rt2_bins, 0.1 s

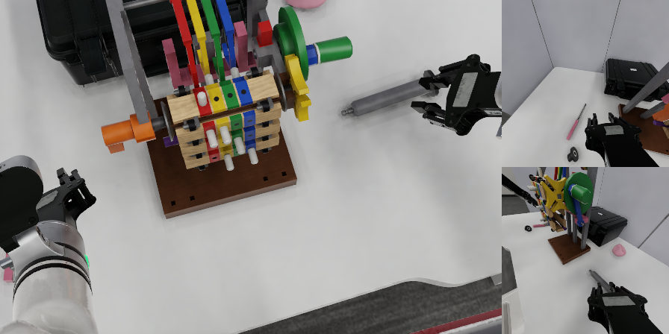R 391 -230 94, 49 47 -74, 79 -59 15, 26. L 374 215 151, 69 11 -72, 23 -97 7, 36. Camera 110 69 822, 32 -9 -94, -27 -96 0

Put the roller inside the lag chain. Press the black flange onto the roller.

0 130 125 128 124 125 132 141 128 129 128 123 130 132 105
